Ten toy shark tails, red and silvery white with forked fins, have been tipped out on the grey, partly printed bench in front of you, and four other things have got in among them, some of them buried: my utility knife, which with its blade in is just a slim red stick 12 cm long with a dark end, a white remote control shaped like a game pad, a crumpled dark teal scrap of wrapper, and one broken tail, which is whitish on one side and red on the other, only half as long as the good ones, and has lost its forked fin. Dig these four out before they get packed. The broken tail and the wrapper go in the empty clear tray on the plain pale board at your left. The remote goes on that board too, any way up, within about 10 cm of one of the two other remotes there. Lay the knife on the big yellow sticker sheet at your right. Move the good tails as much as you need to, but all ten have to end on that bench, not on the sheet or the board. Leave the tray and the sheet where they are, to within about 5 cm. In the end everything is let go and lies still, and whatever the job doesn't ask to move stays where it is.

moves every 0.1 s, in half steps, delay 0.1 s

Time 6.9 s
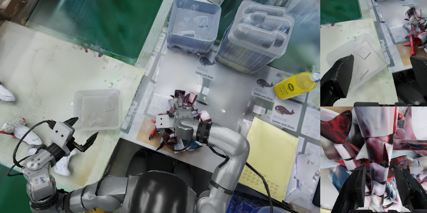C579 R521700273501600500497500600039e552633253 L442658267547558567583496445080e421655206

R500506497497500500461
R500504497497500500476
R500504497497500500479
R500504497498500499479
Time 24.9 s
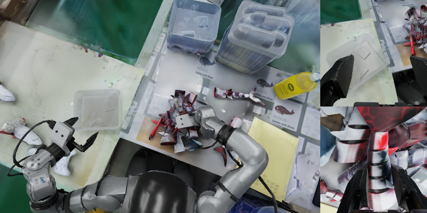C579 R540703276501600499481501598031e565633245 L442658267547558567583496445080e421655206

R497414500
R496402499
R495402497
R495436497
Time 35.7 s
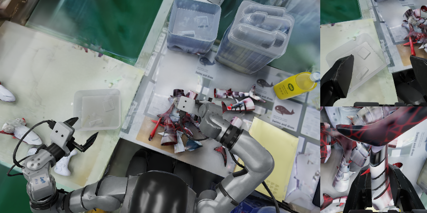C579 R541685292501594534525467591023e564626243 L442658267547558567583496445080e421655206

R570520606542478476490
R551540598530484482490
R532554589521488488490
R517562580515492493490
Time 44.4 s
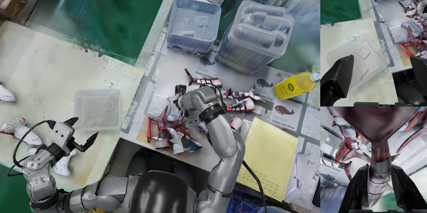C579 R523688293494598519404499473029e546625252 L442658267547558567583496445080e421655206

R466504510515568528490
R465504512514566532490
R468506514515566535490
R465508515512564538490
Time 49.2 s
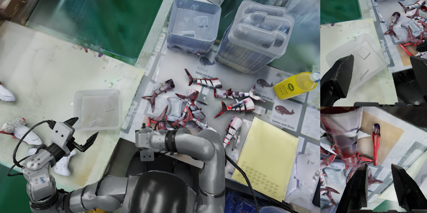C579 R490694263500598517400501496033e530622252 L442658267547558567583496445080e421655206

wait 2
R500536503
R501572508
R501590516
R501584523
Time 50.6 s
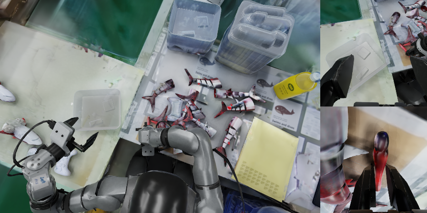C579 R490715267499598517400500497016e525636255 L442658267547558567583496445080e421655206

R502504497498498499485
R502504497498498499485
R502482494
R503460490
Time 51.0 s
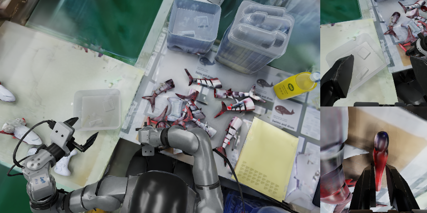C579 R490715267500599517400500497016e525635255 L442658267547558567583496445080e421655206

R500424483
R496400478
R495388472
R496388468
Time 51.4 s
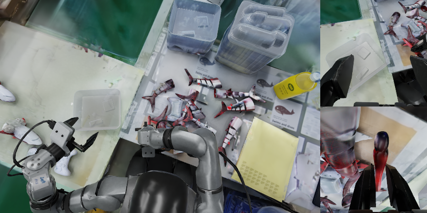C579 R491702266501598519400501497016e528627253 L442658267547558567583496445080e421655206

R495428472
R494466481
R495492489
R497494498
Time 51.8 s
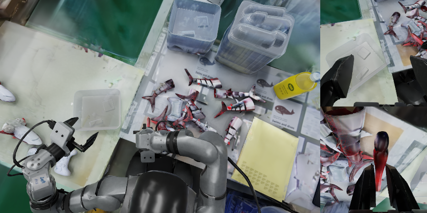C579 R491691262501599517400501497016e531619250 L442658267547558567583496445080e421655206

R497494498
R496494499
R497494500
hold
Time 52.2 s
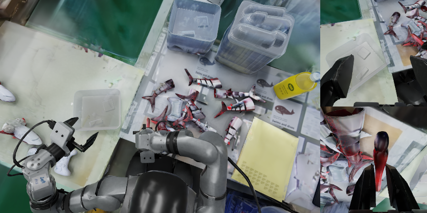C579 R490691262500599517400501496016e531619250 L442658267547558567583496445080e421655206

hold
hold
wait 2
R540500531500508500490
R578500560500516500490
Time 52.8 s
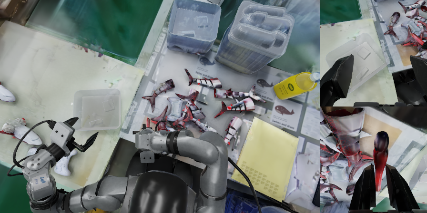C579 R491690263500599517400500497016e532619250 L442658267547558567583496445080e421655206

R612504577498520499490
R622508570498518496490
R628506559498516496490
R632506549498516496490
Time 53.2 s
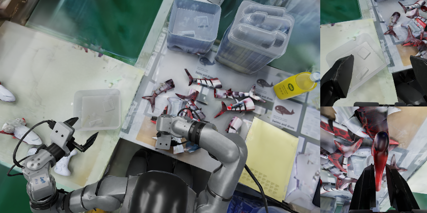C579 R509690275501599515401500511016e545620249 L442658267547558567583496445080e421655206

R634506536498516496490
R637506528498516496490
R639504515500516497490
R640506506500516497490
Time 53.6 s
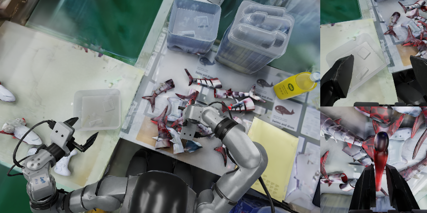C579 R533690282503599515403500523016e558621245 L442658267547558567583496445080e421655206

R639506494498516499490
R638506485497516498490
R637504472498516496490
R636504464498516496490
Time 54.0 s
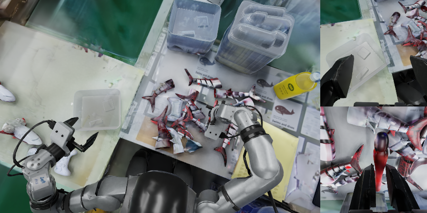C579 R557690281504599514406499535016e568623237 L442658267547558567583496445080e421655206

R634504450498516496490
R629504442497516498490
R623504430497516498490
R619506422497514498490
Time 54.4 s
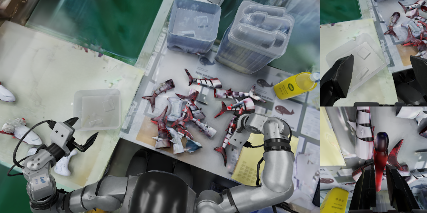C579 R580690273506599514411499546016e575625229 L442658267547558567583496445080e421655206

R613504413498516496490
R610504407496516495490
R599506401496514495490
R597508395495514494490
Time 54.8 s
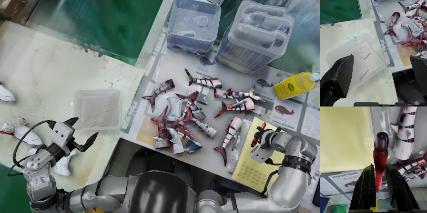C579 R600690259508599515417498556016e579627220 L442658267547558567583496445080e421655206

R583530400496514495490
R575554408493512495490
R553582442495506497490
R539596476496502495490
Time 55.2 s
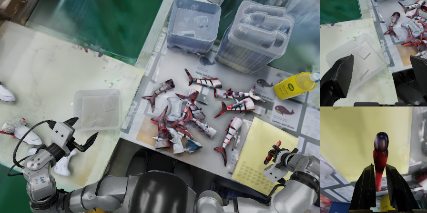C579 R613696242510599513423499564016e581630214 L442658267547558567583496445080e421655206

R521590505
R515574513
R514546505
R512530501
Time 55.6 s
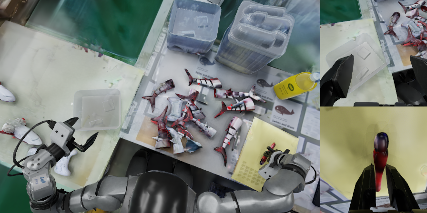C579 R616710242510599512423500563016e582637220 L442658267547558567583496445080e421655206

R509514494498502499520
R507510490496500499520
R505504486496500499516
R504506483
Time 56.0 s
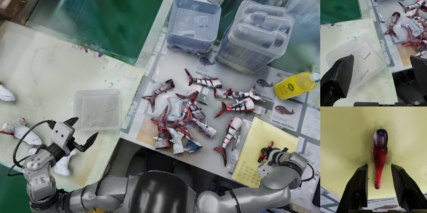C579 R617713244511598515423499564033e582639222 L442658267547558567583496445080e421655206

R504504483494500498500
R504504483494500498500
R505504486
R501504491
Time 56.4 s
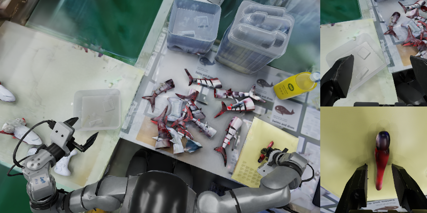C579 R617713243511599514423500564034e582640222 L442658267547558567583496445080e421655206

R502502494
hold
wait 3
R495464497
R491430491
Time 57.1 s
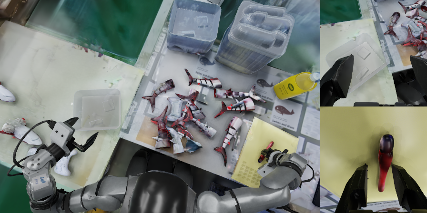C579 R617712242511599513423500564034e582638221 L442658267547558567583496445080e421655206

R487408481
R483412468490498503500
R477422477475498514500
R476432485460498525500
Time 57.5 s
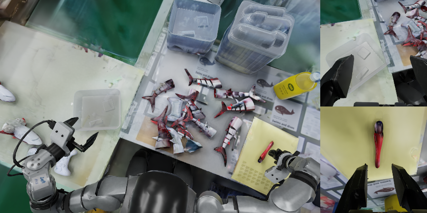C579 R616696242510598515423498564034e581630216 L442658267547558567583496445080e421655206

R487456494467502518500
R505472489484508506500
R506486487499508502500
R505496493
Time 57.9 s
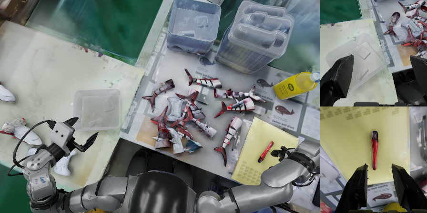C579 R613689241500600500423500564034e578632227 L442658267547558567583496445080e421655206

hold
R504498498
hold
Le500500500
